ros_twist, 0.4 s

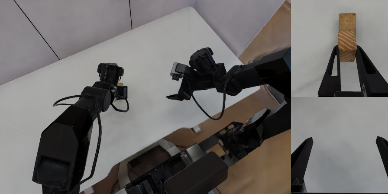R 285 -197 127, 50 45 -74, 67 -74 1, 90. L 395 -3 89, 43 -25 -87, -51 -86 -1, 24. Camera 73 43 754, 33 -19 -92, -49 -87 0

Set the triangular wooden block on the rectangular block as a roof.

right_twist: {linear: {x: 0.000, y: 0.000, z: 0.000}, angular: {x: 0.00, y: 0.00, z: 0.00}}
right_gripper: {position: 0.091}
left_twist: {linear: {x: 0.008, y: -0.006, z: -0.014}, angular: {x: 0.00, y: 0.00, z: 0.00}}
left_gripper: {position: 0.000}
